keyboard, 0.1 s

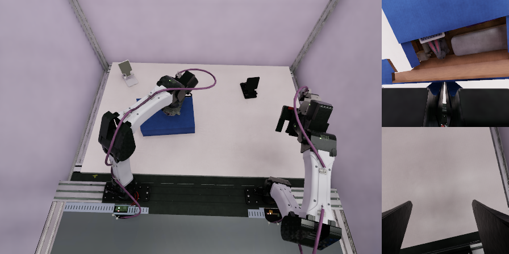R 401 708 410, 18 65 74, 97 0 -24, 85. L -97 770 513, -20 88 43, 92 32 -21, 0. Camera 930, 0 87 49, 100 0 0

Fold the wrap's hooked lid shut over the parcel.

-
